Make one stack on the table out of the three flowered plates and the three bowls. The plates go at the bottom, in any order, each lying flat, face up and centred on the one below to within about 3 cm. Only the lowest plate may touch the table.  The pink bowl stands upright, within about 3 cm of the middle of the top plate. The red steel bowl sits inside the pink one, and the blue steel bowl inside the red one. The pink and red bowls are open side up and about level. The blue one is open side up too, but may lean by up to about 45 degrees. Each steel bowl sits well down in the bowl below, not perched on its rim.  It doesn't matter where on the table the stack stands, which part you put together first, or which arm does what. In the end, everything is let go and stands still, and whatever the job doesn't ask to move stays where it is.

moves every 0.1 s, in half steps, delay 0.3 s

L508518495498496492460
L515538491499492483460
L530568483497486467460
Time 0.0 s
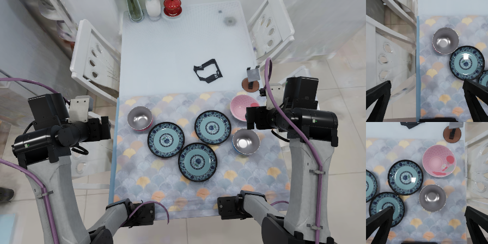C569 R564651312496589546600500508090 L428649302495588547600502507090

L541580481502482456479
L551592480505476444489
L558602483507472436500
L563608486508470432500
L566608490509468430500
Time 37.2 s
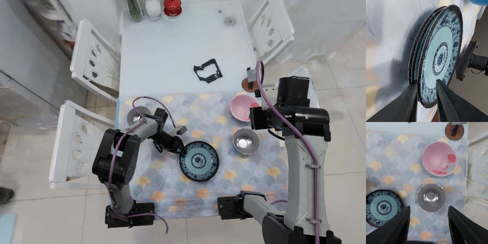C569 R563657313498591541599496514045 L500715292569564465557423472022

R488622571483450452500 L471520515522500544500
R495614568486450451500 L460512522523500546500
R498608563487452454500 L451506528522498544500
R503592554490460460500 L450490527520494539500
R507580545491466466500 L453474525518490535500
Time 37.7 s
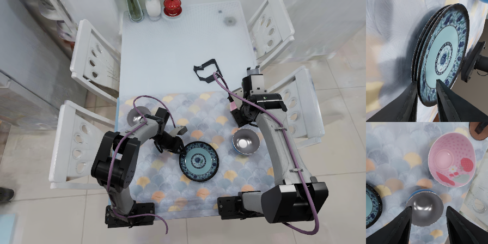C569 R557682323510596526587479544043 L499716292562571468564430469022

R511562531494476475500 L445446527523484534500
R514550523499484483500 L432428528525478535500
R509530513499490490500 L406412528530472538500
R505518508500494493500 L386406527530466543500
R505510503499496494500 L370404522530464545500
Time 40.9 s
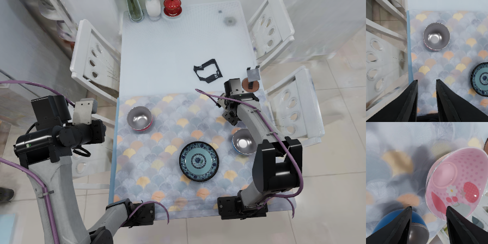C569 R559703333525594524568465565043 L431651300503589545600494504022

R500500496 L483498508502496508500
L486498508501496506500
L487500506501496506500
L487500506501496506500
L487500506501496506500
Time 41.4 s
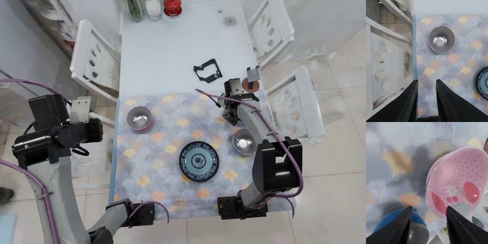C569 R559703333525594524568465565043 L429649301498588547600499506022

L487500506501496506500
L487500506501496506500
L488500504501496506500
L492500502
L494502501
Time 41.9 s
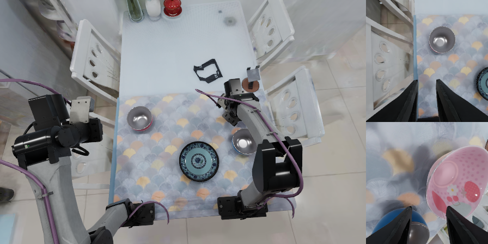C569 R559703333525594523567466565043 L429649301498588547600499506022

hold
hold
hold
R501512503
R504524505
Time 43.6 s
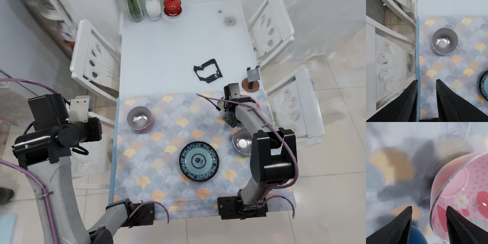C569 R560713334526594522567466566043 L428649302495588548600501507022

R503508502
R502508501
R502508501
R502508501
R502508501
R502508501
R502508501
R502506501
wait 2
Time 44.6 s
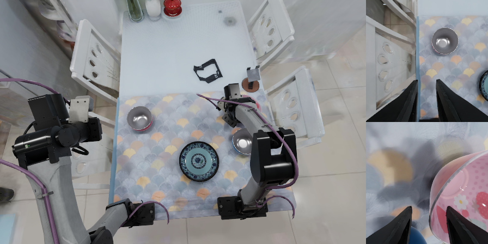C569 R561714335526594523567465566043 L428649302495588548600501507022

hold
hold
hold
R498500499500500500460
R500500500500500500460
R500500500500500500480
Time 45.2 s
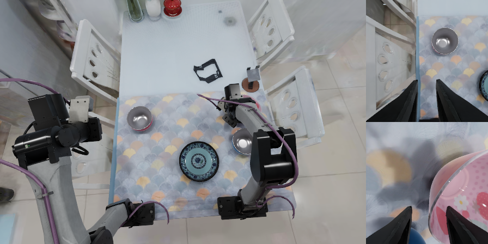C569 R561714335526594523567465566043 L428649302495588548600501507022

R495502497
R494504494
R495504492
R497504493
R495504492
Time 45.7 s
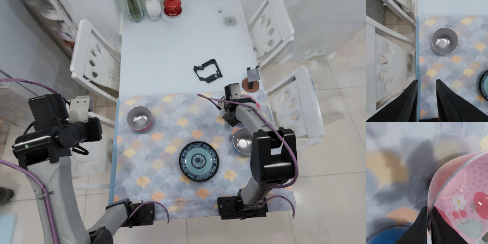C569 R561714336527593525567463565004 L428649302495588548600501507022

R495504492
R495504492
R495504492
R495504492
R497504493
R496504495
R496484495
R496464495
R495426497498496503497
R496392495498494503497
R492354490502480501497
R492320490508466498497
R479310473517456496497
R466318450517452496497
R449364413514450497497
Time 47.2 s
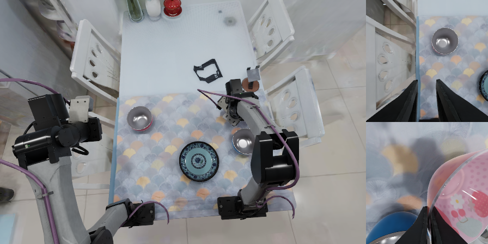C569 R560708333523596517566472570004 L428649302495588548600501507022

R431402392509446496497
R422438380509446496497
R425460376509448496497
R427468380511450498497
R428468386514452500497
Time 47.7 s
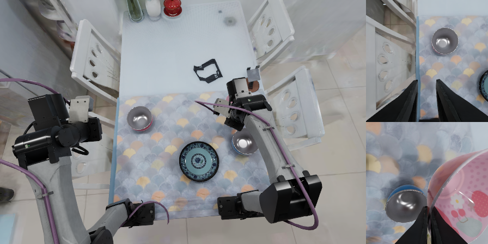C569 R552683321515595526545470584004 L428649302495588548600501507022

R428466390516454501497
R429468391515458502497
R434478392515462502497
R437488394515466502497
R450514414515470502497
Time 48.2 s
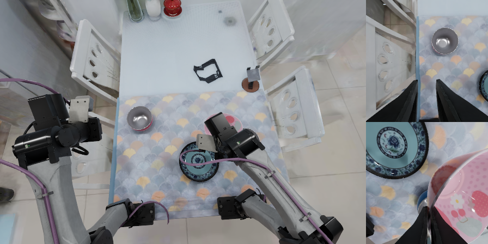C569 R533681291503596528506472596004 L428649302495588548600501507022

R461536435516476505497
R480552475517490506497
R484554506519498512497
R480536528521504516497
R473522535523504519497
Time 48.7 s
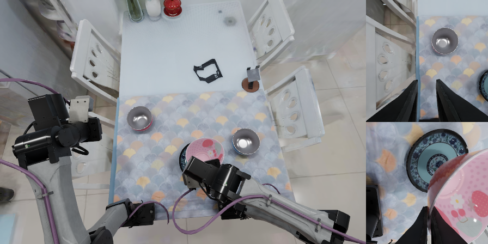C569 R523688267498597525474475593004 L428649302495588548600501507022

R469498535523504519497
R471484534521504518497
R475474532520504517497
R481472530519504515497
R483474527519504512497
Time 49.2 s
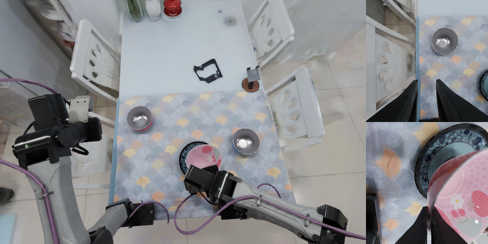C569 R524700265499597525473476593004 L428649302495588548600501507022

R486474526519504512497
R486474526519504512497
R486474526519504512497
R487474525519504512497
R487474525519504512497
R487474527519504512497
R487474527519504512497
R487474527519504512497
R487474525517504511497
R487474525517504511497
R488476523515504510497
R487478520514504509497
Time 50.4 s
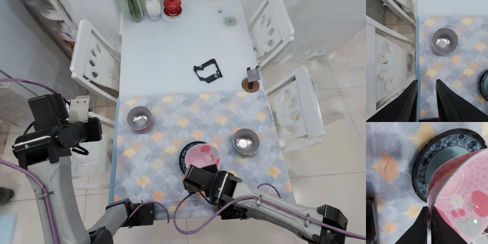C569 R522699266496596526474474593004 L428649302495588548600501507022

R488478519514502509497
R488478519514502509497
R488478519514504509497
R488480519514504509497
R488480519514504509497
R488480519512502508497
R488480519512502508497
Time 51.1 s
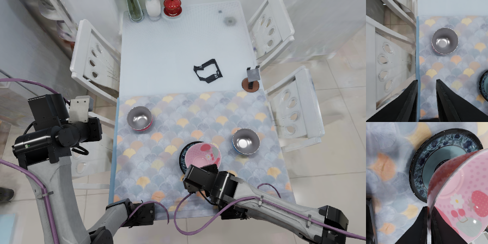C569 R522699266496596528474472592004 L428649302495588548600501507022

R488480519512502508497
R483492520512502508497
R477504521512502508497
R476518523512502508497
R476528523512502508497
R476526523512502508497
R476520523512502510497
R476510523512502510497
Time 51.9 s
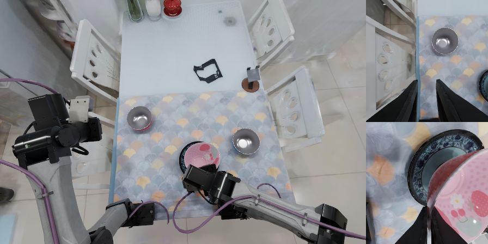C569 R521702267496596529475471592004 L428649302495588548600501507022

R479504522512502510497
R485500516510502506497
R489498514508502505497
R491496511507502504497
R494496510505502503497
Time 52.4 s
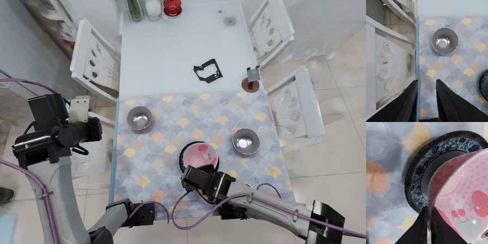C569 R519707268494595531475469592004 L428649302495588548600501507022

R495496508
R495496508
R493496507
R493496507
R493496507
R495496508
R495496508
R495496508
R494496506
R494496506
R496496507
R496496507
R496496507
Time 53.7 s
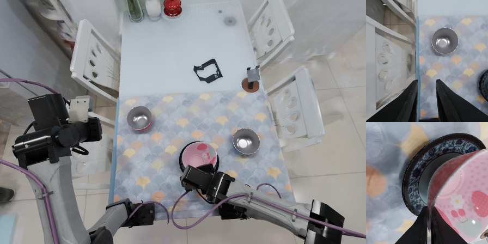C569 R519708269493595532476468591004 L428649302495588548600501507022

R497496505
R497496505
R497496505
R497496505
R497496505
R497496505
R497496505
R497496505
R498496506504502500527 L505516508497496498520
R498496506504500500527 L508534517495490497520
R498496503503500499520 L513562532491482492511
L516582546489474491500
R502488494 L518602561489464488500
R502476489 L519614571489458488500
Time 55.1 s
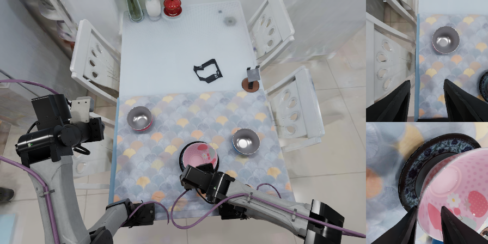C569 R518707270493594534477465591030 L428652302495589545599500510042

R505458482 L519620578490452489500
R503442476 L518622580492450490500
R511434479497510505500 L516614576495450490500
R522436481496522507500 L512604571495452490500
R544436497495538511500 L507588559498460492500
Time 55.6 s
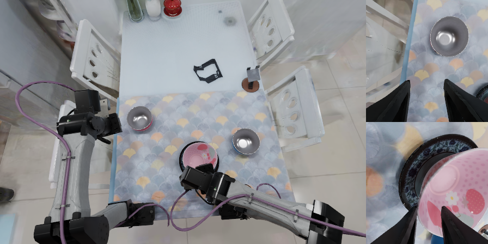C569 R518704269492593535477464591030 L433676311495595531595496530042

R559430511493548515500 L504578550499466494500
R571426531493558519500 L502562534500478496500
R572426539493562522500 L502552527501486498500
R571436538491560522500 L502532515502494501500
R567440536488556526500 L502518511
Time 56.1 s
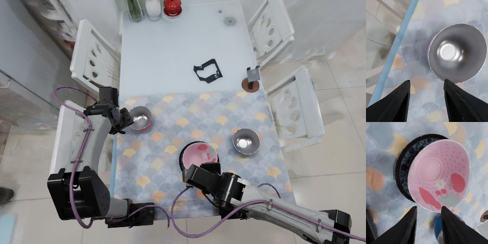C569 R521691272490592539499461592030 L435696322494597523585493552042

R564442538489554529500 L503508507
R556438538491552530500 L503508502
R551438539492548531500 L503508499
R544440542493546533500 L504508498
R545442545493548533500 L504508498
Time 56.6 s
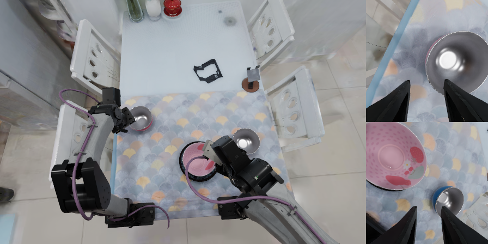C569 R537677285495590544548464580030 L435700324493597524583492556042

R540442545494548536500 L504508498
R539438546495550537500 L505508496
R541440547497552538500 L505508496
R540438549497552538500 L504508498
R540440549497554538500 L504508498
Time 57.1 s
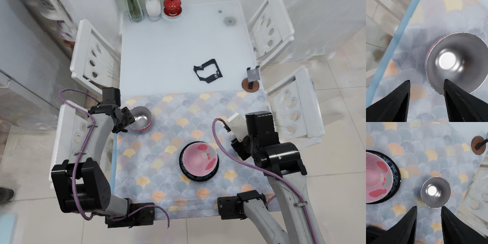C569 R550666297498589545578473556030 L435700325493597525582491556042

R533446542498550537500 L504508498
R526454533497544534500 L504508498
R508472514496528528500 L504508498
R494486501496514521500 L502508497
R485496490495502516500 L502506497
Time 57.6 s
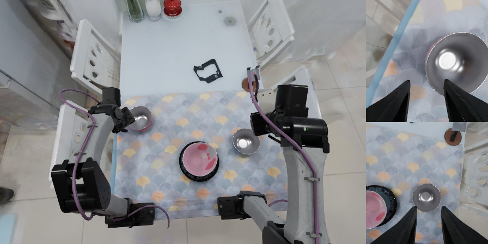C569 R564653311501588547598489517030 L435700325493597525582492556042

R483498489495498511500
R485496493498498511500
R486494496499498509500
R486494496499496509500
R486494496500496507500
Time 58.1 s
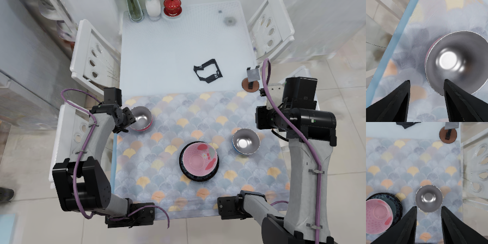C569 R566651312500589546600496507030 L435701325493597524583493556042

R488494497500496507500
R488494497500496507500
R489494495500496507500
R488494497500496507500
R488494497500496507500
R488494497500496507500
R486494496500496507500
R486494496500496507500
R489494495498496506500
R490494496498498506500
R490494496498498506500
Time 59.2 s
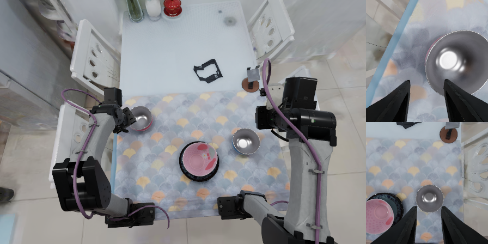C569 R565651312499589546600497507030 L435701324492597524583493556042

R490496496498498506500
R490498496498498506500
R492498497500496504500
R492498497500496504500
R492498497500496504500
R492496497500496504500
R492498497500496504500 L501512503
R492498497 L500524504
R494498498 L498538511
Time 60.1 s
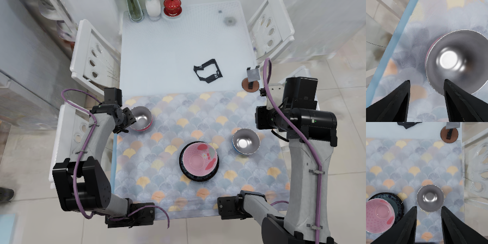C569 R565651312499589546600498507030 L435701324492597523583493556042

R494498498 L497542519
R494498498 L496538526507500500500
R494498498 L494532527509500501500
R494498498 L494522527510500499500
R495498497 L494516527510500499500
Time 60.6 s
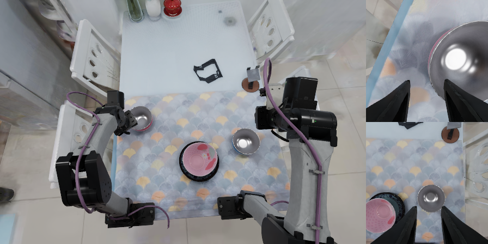C569 R565651312498589546600498508030 L435708323493598519583495556042

R497498498 L494506525510500499500
R497498498 L495500518509500501500
R498496499 L496496517507500500500
L496496514507500500500
L496494514507500500500
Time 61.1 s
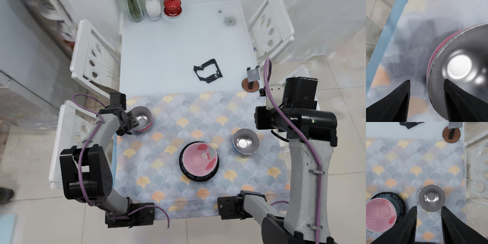C569 R564651312497589546600499508030 L435713325493598520583495556042

L496494514
L495494511
L495494511
L496496510
L497496508
